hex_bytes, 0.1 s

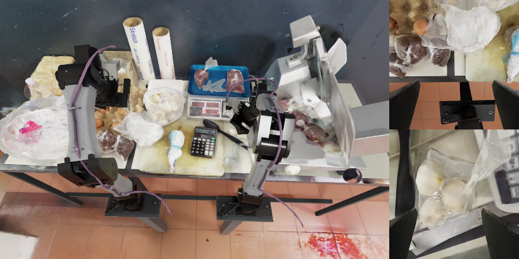R 212 828 544, -41 89 20, 43 -1 90, 79. L -300 579 474, 3 87 49, 100 0 -6, 87. Camera 892, -2 84 54, 100 2 0

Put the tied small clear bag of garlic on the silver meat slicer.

7DF7FE8418237FA80C194800800800800800800000
